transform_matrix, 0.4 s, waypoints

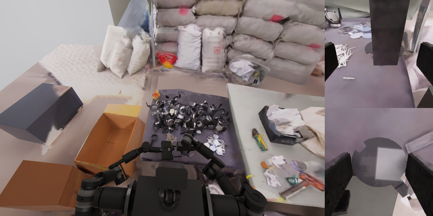R 404 -145 93, 0 0 -100, 8 -100 0, 52. L 409 -101 95, 9 -98 -19, -100 -9 -1, 78. Camera -85 26 1214, 66 4 -75, 6 -100 1
right matrix: 0.996 0.084 -0.003 0.404 0.084 -0.996 -0.003 -0.145 -0.003 0.003 -1.000 0.093; gripper: 0.052
left matrix: 0.011 -0.996 0.088 0.409 -0.190 -0.088 -0.978 -0.101 0.982 -0.006 -0.190 0.095; gripper: 0.078

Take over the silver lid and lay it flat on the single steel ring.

right matrix: 0.996 0.085 -0.002 0.405 0.085 -0.996 -0.004 -0.145 -0.002 0.003 -1.000 0.093; gripper: 0.049
left matrix: 0.008 -0.997 0.080 0.403 -0.173 -0.080 -0.982 -0.110 0.985 -0.006 -0.173 0.099; gripper: 0.079
